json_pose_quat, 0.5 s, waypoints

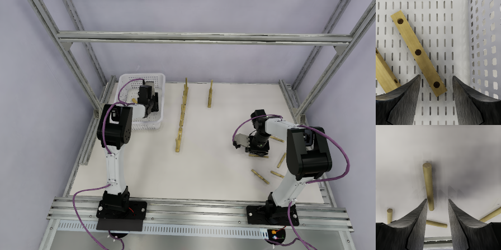R 284 -305 21, 1 0 -100, 100 -7 1, 27. L 556 263 25, 79 5 -61, 5 -100 -2, 44. Camera -181 15 928, 56 3 -83, 4 -100 -1
{"right": {"position": [0.284, -0.305, 0.021], "rotation": [0.004, 0.732, 0.681, 0.003], "gripper": 0.027}, "left": {"position": [0.556, 0.263, 0.025], "rotation": [0.019, -0.896, -0.019, -0.444], "gripper": 0.044}}

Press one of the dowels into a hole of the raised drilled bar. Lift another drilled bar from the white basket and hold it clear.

{"right": {"position": [0.275, -0.305, 0.013], "rotation": [-0.005, 0.732, 0.681, -0.007], "gripper": 0.028}, "left": {"position": [0.554, 0.265, 0.022], "rotation": [0.019, -0.897, -0.019, -0.442]}}
